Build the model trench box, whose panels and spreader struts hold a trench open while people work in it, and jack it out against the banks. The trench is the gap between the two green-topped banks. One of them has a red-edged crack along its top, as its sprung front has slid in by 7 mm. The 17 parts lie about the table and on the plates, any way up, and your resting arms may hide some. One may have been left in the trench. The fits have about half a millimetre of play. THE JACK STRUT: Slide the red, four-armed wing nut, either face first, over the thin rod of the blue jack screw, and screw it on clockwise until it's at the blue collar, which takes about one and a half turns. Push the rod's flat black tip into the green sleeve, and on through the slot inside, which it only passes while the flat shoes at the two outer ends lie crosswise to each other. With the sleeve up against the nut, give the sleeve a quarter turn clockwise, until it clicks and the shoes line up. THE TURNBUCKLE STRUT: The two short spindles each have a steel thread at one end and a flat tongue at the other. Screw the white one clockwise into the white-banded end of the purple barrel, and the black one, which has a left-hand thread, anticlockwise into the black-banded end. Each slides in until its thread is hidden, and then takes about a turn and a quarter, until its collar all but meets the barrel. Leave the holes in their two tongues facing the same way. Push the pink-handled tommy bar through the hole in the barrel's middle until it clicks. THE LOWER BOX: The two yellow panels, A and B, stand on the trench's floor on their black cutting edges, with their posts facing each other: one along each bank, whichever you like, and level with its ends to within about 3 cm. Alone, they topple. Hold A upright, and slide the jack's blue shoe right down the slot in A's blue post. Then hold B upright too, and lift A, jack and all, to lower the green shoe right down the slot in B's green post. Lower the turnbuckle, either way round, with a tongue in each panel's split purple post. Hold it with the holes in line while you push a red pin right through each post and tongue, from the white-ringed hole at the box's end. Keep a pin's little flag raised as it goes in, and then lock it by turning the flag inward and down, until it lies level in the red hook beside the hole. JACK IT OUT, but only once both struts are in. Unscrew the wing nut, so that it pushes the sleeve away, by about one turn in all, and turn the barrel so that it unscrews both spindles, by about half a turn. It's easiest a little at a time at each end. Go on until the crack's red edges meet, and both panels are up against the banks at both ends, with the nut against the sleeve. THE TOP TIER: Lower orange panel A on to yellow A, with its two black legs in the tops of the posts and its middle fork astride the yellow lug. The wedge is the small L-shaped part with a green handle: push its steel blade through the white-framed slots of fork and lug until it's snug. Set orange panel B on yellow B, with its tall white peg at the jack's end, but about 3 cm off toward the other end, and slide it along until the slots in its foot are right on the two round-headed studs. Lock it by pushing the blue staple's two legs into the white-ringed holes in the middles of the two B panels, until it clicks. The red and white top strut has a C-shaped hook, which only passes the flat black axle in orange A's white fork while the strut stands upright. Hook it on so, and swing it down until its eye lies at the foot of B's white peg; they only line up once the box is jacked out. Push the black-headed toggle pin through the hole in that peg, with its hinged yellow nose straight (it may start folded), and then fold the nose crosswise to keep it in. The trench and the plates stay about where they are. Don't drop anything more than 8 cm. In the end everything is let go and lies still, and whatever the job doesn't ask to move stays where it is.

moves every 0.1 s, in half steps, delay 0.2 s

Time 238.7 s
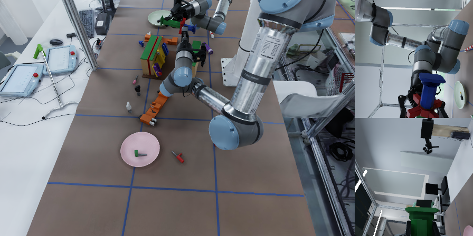C555 R485661519427497432492600504031 L511660499506496600506600504050

L502510500500498508500
L502510500500498508500
L502512500500498510500
L502512502500498510500
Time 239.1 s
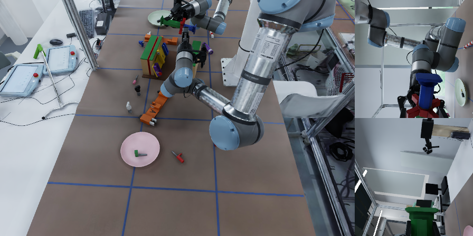C555 R485661519427497432492600504031 L511661499505496600501600504050

L502512502500498510500
L504512502500500510500
L504512500500500510500
L504510500500500508500
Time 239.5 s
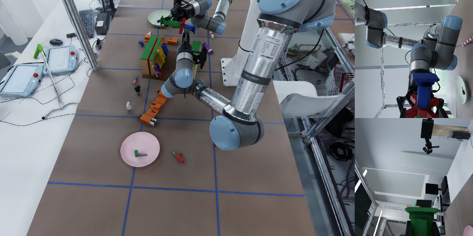C555 R485661519427497432492600504031 L511662499505495600497600505050

L502508500500500506500
L502506500
L502504500
hold
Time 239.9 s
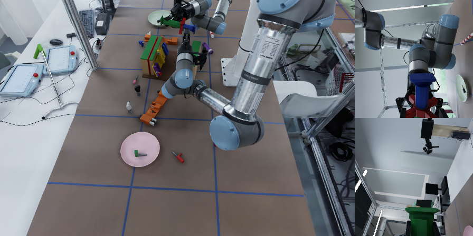C555 R485661519427497432492600504031 L512663499505495600493600505050

hold
hold
hold
hold
